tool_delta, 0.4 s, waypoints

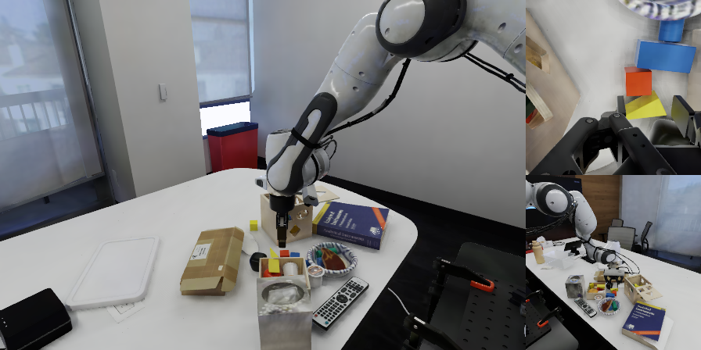R 44 538 805, 0 100 0, -7 0 -100, 48. Camera 616, -1 37 93, 100 3 0

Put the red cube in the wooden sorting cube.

R505495558499501499499
